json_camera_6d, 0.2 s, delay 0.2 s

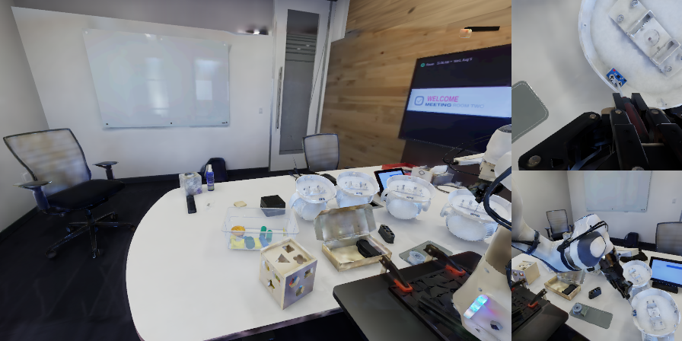R 958 121 877, 29 76 57, 95 -19 -23, 14. Camera 655, 3 -94 -35
{"arm": {"position": [0.958, 0.121, 0.877], "rotation": [0.064, -0.615, 0.786, 0.954, -0.193, -0.229], "gripper": 0.014}}

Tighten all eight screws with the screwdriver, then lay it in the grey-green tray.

{"arm": {"position": [0.957, 0.124, 0.876], "rotation": [0.069, -0.611, 0.789, 0.957, -0.182, -0.225], "gripper": 0.000}}
